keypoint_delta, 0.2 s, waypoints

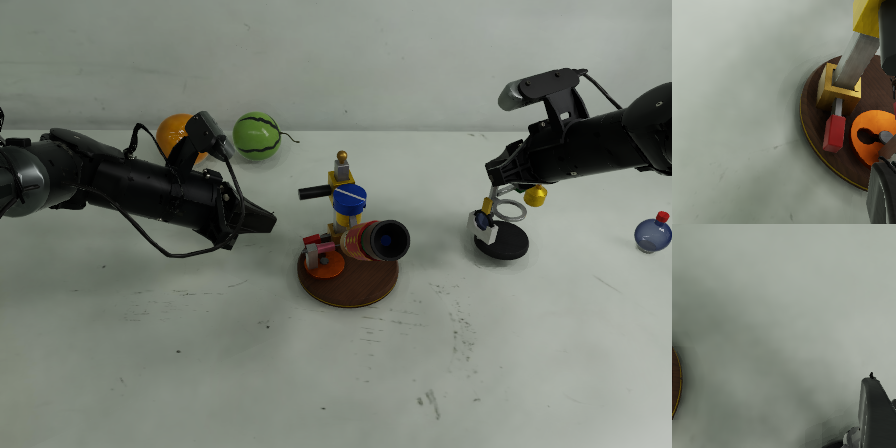R 206 415 563, -42 66 62, 84 3 54, 9. L -80 448 497, 79 55 27, 41 -14 -90, 0. Camera 527, 1 67 74, 100 -1 0

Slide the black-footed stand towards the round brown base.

R454489491527495524515494510 L500500500500500500500500500
